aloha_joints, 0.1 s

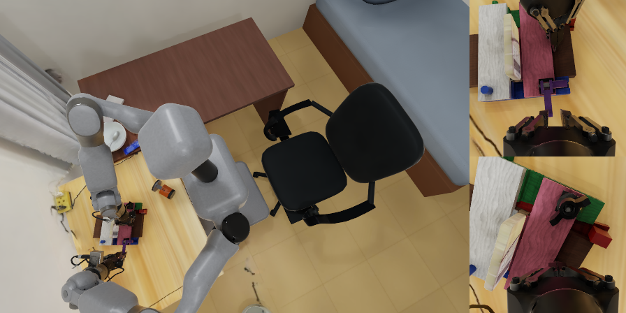R joints -112 -72 62 109 -93 20 15, 436 -24 17, 15 27 -95, -99 2 -15, 0. L joints 127 62 -81 -82 -46 3 63, 498 82 49, -12 -25 -96, -87 50 -2, 19. Camera -7 210 1188, -13 -28 -95, -90 43 0
[2.216, 1.079, -1.406, -1.430, -0.798, 0.054, 1.107, 0.21, -1.959, -1.261, 1.084, 1.908, -1.618, 0.350, 0.265, 0.00]

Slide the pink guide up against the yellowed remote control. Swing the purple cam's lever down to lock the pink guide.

[2.219, 1.082, -1.402, -1.428, -0.796, 0.058, 1.109, 0.23, -1.959, -1.261, 1.084, 1.908, -1.618, 0.350, 0.265, 0.00]
